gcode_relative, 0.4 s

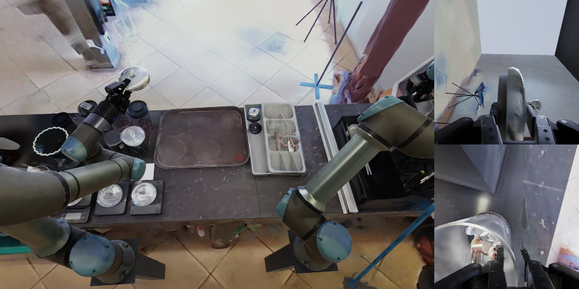R 606 -944 160, 0 0 -100, 98 21 0, 23. L 556 290 376, 90 -43 0, 0 0 100, 37. Camera -103 1 1059, 50 -3 -87, -5 -100 0

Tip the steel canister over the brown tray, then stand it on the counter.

T1 G91 G1 X0.3 Y-0.4 Z-0.5 A0.2 B-0.3 C0.0 S0.2
T2 G91 G1 X0.0 Y0.0 Z0.0 A0.0 B0.0 C0.0 S0.4
